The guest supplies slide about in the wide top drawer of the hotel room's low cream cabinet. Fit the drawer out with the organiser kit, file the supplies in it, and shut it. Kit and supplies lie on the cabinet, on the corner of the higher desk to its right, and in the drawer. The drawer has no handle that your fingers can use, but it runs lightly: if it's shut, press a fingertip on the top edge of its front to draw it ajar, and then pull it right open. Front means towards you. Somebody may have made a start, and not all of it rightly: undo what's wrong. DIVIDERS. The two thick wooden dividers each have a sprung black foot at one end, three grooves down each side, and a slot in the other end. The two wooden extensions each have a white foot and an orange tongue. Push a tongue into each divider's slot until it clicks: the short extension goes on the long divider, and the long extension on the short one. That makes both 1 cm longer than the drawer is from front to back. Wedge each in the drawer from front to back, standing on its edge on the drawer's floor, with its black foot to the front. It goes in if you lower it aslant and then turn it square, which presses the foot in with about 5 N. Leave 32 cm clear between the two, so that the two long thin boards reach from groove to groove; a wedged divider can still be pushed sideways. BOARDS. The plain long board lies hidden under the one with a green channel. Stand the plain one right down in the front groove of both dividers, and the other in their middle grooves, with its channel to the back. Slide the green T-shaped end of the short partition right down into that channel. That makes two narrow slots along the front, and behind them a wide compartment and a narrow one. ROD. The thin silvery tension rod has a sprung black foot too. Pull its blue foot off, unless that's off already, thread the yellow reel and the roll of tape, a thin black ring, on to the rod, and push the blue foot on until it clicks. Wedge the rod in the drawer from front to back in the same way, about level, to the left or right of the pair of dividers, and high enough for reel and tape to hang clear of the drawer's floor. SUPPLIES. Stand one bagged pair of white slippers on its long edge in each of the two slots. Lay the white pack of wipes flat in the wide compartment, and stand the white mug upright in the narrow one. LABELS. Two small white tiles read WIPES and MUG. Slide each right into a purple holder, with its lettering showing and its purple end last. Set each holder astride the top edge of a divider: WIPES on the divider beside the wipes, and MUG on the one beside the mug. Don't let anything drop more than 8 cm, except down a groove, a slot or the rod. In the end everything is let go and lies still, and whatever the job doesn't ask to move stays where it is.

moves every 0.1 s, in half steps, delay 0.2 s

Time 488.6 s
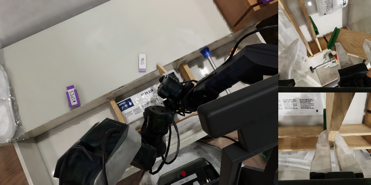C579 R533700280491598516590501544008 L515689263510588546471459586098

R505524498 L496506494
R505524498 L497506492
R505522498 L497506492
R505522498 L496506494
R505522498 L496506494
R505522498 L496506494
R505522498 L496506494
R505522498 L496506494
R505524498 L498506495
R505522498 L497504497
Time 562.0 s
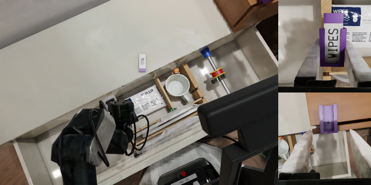C579 R598632346483586548595501532056 L482712266491593536589491545034

L489512485503498486490
L489514485503498486490
L493514486506498481490
L491512485503498486490
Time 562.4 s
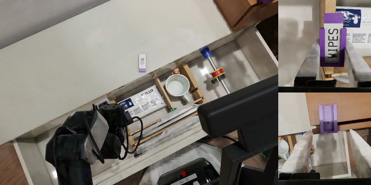C579 R598632346483586547595501532056 L480713266501591542587478545034

L493516484
L500518489
L504518491
L509512495
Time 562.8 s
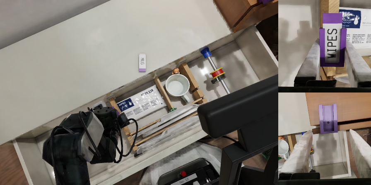C579 R598633345483586547595501532056 L479715265506590544585472545034

L512504503
L510502502
L514504502
L517504501
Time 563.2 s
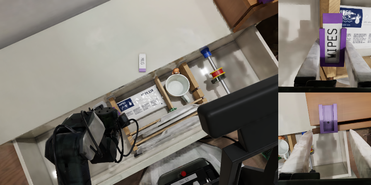C579 R598633345483586547595501532056 L480716266506589544585472545034

L516504498
L511508494488502513490
L507510492482502527490
L507514492480502533490
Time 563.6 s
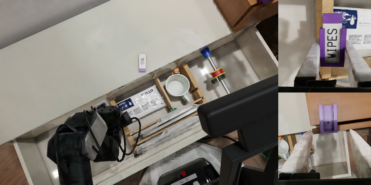C579 R598633345483586547595501532056 L481715267502590543585476546034

L508516490479502530490
L508522490484502517490
L509520493494502504490
L504520491
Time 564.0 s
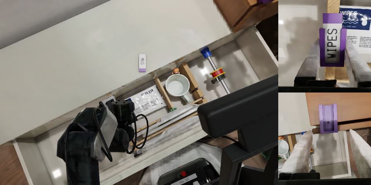C579 R598633345483586547595501532056 L481717266484593533588498548034

L502516490
L502510494
L502506496
L502506496
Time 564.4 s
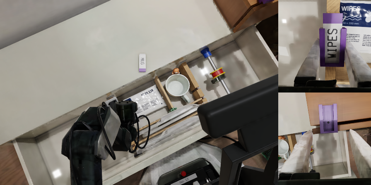C579 R598633345483586547595501532056 L482720265483593531588500548034

L502506496
L502506496
L502504496
L500504496
L500504494
L502504494
L502504494
L502504494
L502504494
L502504494
L502504494
L502504496
L502504496
L500502496
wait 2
L501502498498500499516
L501502498498500499516
L500500500500500500513
hold
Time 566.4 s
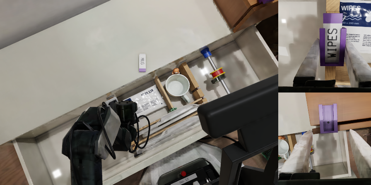C579 R598633345483586547595501532056 L482720265483594531588500548047

hold
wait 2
L503464493
L508428486
L516410509510506502500
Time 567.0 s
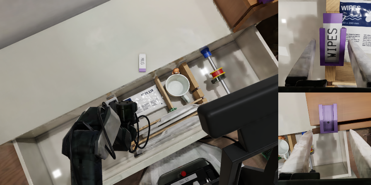C579 R598633345483586547595501532056 L482719264483594530588500547048

L523414529516510504500
L532428543522516505500
L540436560528522505500
L543440565530522506500
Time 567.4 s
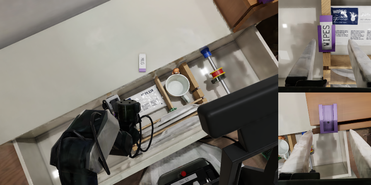C579 R598633345483586547595501532056 L485705267483591537590499543048

L543440565530522506500
L542440567530522506500
L543438569530520506500
L543436569533520505500
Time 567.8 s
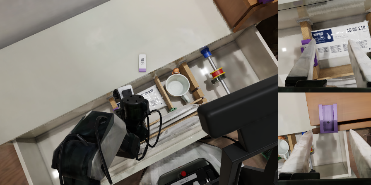C579 R598633345483586547595501532056 L493692281488580559597497524048

L543436569533522505500
L543440569531522504500
L543440569531522504500
L529464540518512503500
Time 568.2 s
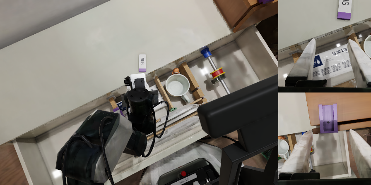C579 R598633345483586547595501532056 L501679295495564576600499508048

L512488513506502500500
L506500500
hold
hold
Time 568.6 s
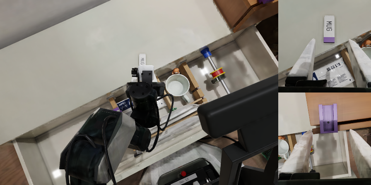C579 R598633345483586547595501532056 L504675300499558581600499502048

hold
R494522508501498498500 L501520513
R491538516499496497500 L497538523500502500500
R491548516496494498500 L495544522
R495528511 L493528512
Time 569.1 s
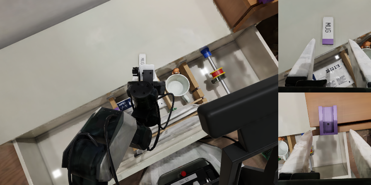C579 R597636347483586547594501533056 L505677302500557582600499502048

R494518508 L496522509
R495518507 L498522510
R495520507 L495524511
R497522503 L497522507
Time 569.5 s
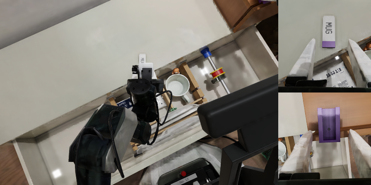C579 R597640349483587546594501534056 L505681304499557582600499502048

R497516503 L497518507
R496514505501498498500 L499516508
R498514506 L497516507
R497516503 L498516506
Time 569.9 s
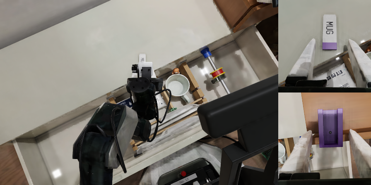C579 R596644350482587546594501534056 L504685306499557582600499502048

R497510501 L498512504
R497504501 L499508502
L497504501
R499500502501498498460 L497502501498502499460
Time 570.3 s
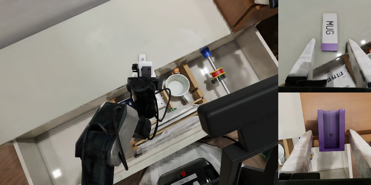C579 R596646350482587546594501534056 L504687307499557582600499502048

R499500502500498500460 L498502499498502499460
R499500502500500500460 L496500500500500500466
R499498502500500500467 L497502501500500500477
R497498501500498500467 L497502501500500500477
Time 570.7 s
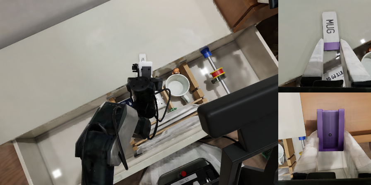C579 R596647350482587546594501535034 L505687307500558582600499501024

R499498502503498499467 L496500500500500500477
hold
hold
hold
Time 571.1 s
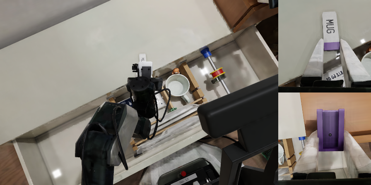C579 R596647350482587546594501535034 L505687307500558582600499501024

hold
R492476493500496500490 L500474496500504500490
R485452483498490499490 L504446491500510500490
R465462468500478500490 L512444486501522498490
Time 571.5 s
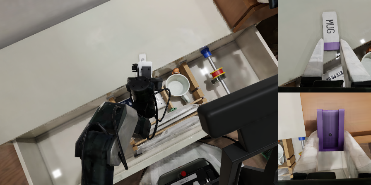C579 R596646349483588545593500536034 L504687306501558581600499500024

R448480459503468503490 L520458478502530496490
R459502462498476504490 L514484477499522497490
R465512458497478501490 L511492474496522498490
R457514452500472500490 L513488473498528499490
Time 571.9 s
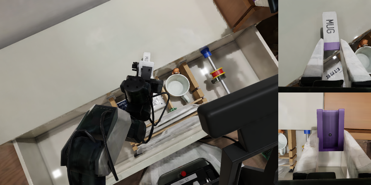C579 R589642344476588542587500550034 L507678304514557581599498485024

R460510455497476501490 L508484480501522498490
R462510456499478502490 L508484480499520497490
R457516452500474500490 L512486475499526497490
R461516452497476501490 L511484479499522497490
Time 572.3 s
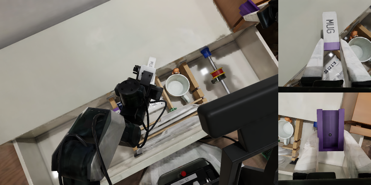C579 R582645335469588535577501564034 L510677299528557577595497468024

R463516454497476501490 L508484480498522499490
R458518450500472500490 L514484476498528499490
R461518454499474502490 L509484478501522498490
R463522453497474501490 L509484478501522498490
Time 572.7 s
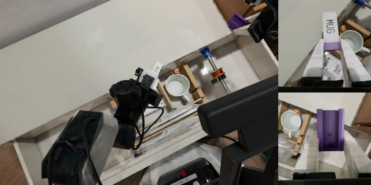C579 R573649325463589528562502578034 L513674294545557569586495448024

R460526449498472499490 L513486473499528497490
R463524453497476501490 L511486479499522497490
R466528451496476500490 L510482480499522497490
R462530450498470499490 L514480476499530497490
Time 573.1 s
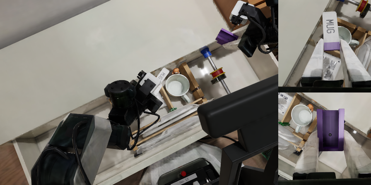C579 R567653317458588521549502587034 L516671290555556561577494436024

R467524458498476499490 L509482484501522498490
R468526457496476498490 L509480484501522498490
R464530451497468501490 L515480474501532498490
R474524463497478501490 L510482487501520498490
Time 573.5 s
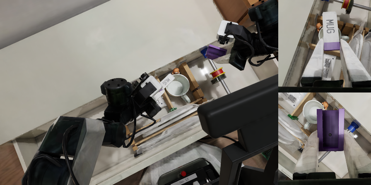C579 R559658307456589511530503595034 L519669284568556548561493421024

R478524465496478498490 L522484498501510498490
R475522466498472499490 L539488499501512498490
R476516469497478501490 L540488497501512498490
R483516473497480501490 L522494498499506497490
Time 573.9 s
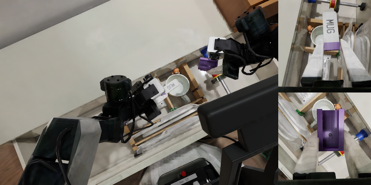C579 R555663300455589503514504599034 L521666282573556540552493415024

R483514478497478501490 L509498499
R484514481498480499490 L504500500
R486510486498484499490
R490506487499486502490
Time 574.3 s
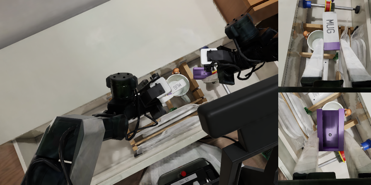C579 R552666294455589494497505600034 L525665282575555537549493413024

R491506490499486502490
R492508488497484501490 L504500500
R490508487498484499490
R491508490498486499490
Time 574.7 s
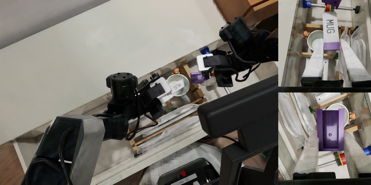C579 R550668292456589488486506599034 L525665282575555537549493413024

R493504495499492502490
R496500498
hold
hold
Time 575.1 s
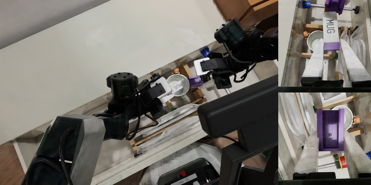C579 R549669291457589485480507598034 L525665282575555537549493413024

hold
L509500504
L519500506502500501490
L522500505
L518500503
L509506504
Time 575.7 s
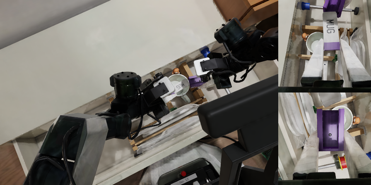C579 R549669290457589485480507598034 L528665282575555536548492413024

L506514500
L503512493500502500490
L503506486500504500490
L500504496500520500490
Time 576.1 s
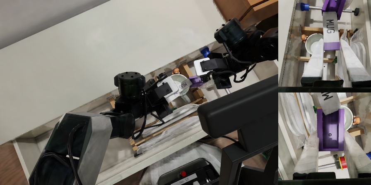C579 R549669290457589485480507598034 L529666282575555537548493413024

L495502507501534498490
R498500506 L495502517503536499490
R498500506 L498502521506532500490
R498500504 L502502516504522500490
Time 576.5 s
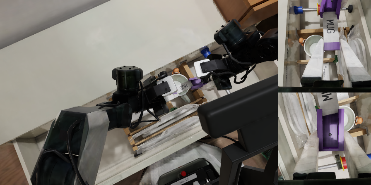C579 R549669290457589484479508598034 L529666283581554523531496405023

L505500513495514496490
R496498500 L508498512485514494490
R496498500 L507498509487510495490
L506500507507504499490
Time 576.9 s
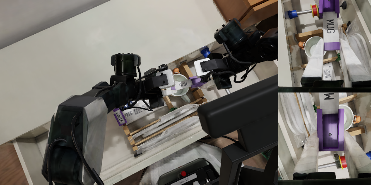C579 R549669290457589485480507598034 L529666286584554510517492402023

L507498503521500502490
L510498497508500501490
R497498497 L512498496494502500490
L511496500
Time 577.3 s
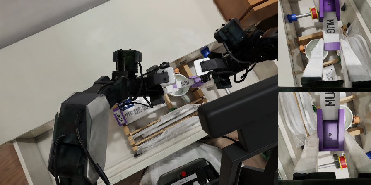C579 R550670291457589485479506598034 L530667286583554512516497401023

L506498500
hold
hold
hold
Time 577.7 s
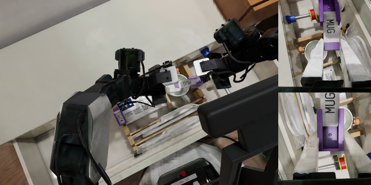C579 R549669290456589485479506598034 L532666287584554510515495401023

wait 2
L506500502503496499490
L514498503507494499490
L518498503498498499490
R496498498 L521496502488502497490
R496498500 L523494507501500498490
R493496501 L527494507513500499490
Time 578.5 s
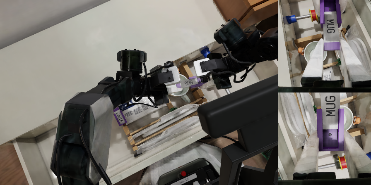C579 R549669290457589485480507598034 L533666287584554510517492402023

R492496499 L524492504511502500490
R489494500500498504490 L517494501501502498490
R487494501501498507490 L521492502
R488494502501498507490 L524492504497502497490
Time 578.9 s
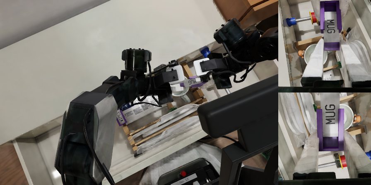C579 R550669290458589485480507598034 L536666288584553512518494402023

R489494500 L523492501
R487494499 L522492500502502496490
R485492500500498506490 L518490499506502496490
R484490502501498507490 L518490499506502496490
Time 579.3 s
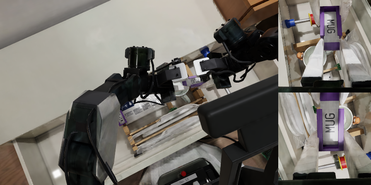C579 R549669291457589485480507598034 L538666288584553511517493402023

R482490501501498509490 L518490499504502495490
R482490501501498509490 L516490498504504495490
R484490502501498507490 L516490498504504495490
R484490502501498507490 L516490498
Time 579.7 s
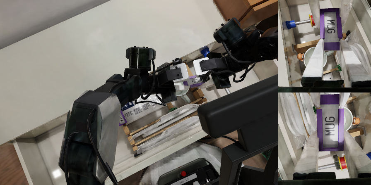C579 R549669291457589485480507598034 L539666288584553512518493402023

R484492502501498507490 L516490498
R483492499501498507490 L516490498504502495490
R484490502501498507490 L516490498504502495490
R484490502501498507490 L516490498504504495490
R483492499501498507490 L516490498
R483492499501498507490 L516490498
R494496500501498503490 L507496499501502498490
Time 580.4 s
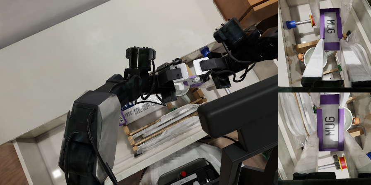C579 R549669291457589485480507598034 L539666288584553512518494402023

R505502498499500497490 L497502501500500500490
R505502498 L499500502500500500519
L501500503500500500519
L501500503502500501515
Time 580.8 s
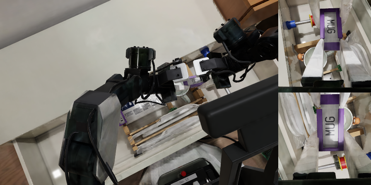C579 R549669291457589485480507598034 L539666288584553512518494402024

hold
hold
hold
hold
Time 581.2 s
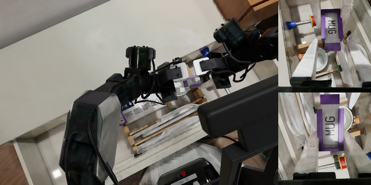C579 R549669291457589485480507598034 L539665289584552512518494402041

L472492495
L443486487500498500500
L432482492
R506516502502516501490 L432484487497486503500
R509530504502532501490 L434490475491478505500
R517540501503536499490 L433496464489470506518
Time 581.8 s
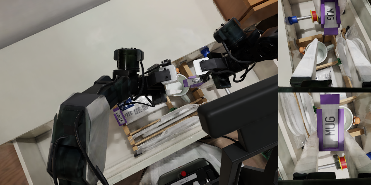C579 R549670291455589487484506598034 L529664286584553513520493402041

R517542501503538499490 L433498462488464508518
R518544499503538499490 L437500459487464510510
R520544498503536499490 L437500459487466510500
R518544499503536499490 L436498461487464510500
